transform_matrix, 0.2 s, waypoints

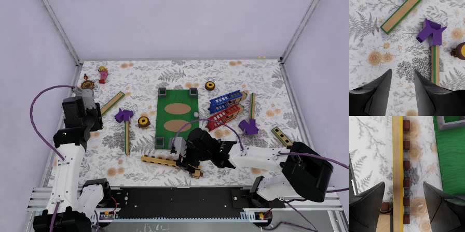R 142 -8 51, 12 72 -68, 99 -15 1, 58. L 268 336 172, 76 8 -64, 11 -99 -1, 33. Camera -169 11 944, 51 1 -86, 1 -100 -1
right matrix: 0.101 0.988 0.116 0.142 0.676 -0.154 0.721 -0.008 0.730 0.005 -0.684 0.051; gripper: 0.058
left matrix: 0.639 0.105 0.762 0.268 0.063 -0.994 0.085 0.336 0.767 -0.006 -0.642 0.172; gripper: 0.033

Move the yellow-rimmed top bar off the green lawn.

right matrix: 0.115 0.987 0.114 0.139 0.693 -0.161 0.703 -0.009 0.712 -0.002 -0.702 0.029; gripper: 0.059
left matrix: 0.640 0.105 0.761 0.268 0.063 -0.994 0.084 0.336 0.766 -0.006 -0.643 0.172
